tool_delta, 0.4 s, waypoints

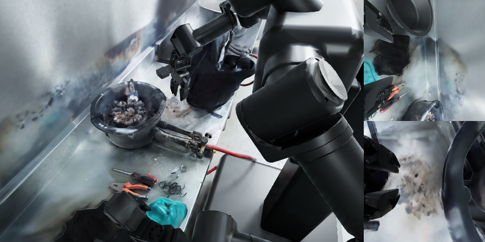R -14 776 959, -6 100 -2, -62 -2 78, 42. L -192 615 236, -71 58 40, 49 -1 87, 82. Camera 844, 0 71 71, 100 -1 0

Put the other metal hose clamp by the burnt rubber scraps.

R484523507503494495501 L500500500
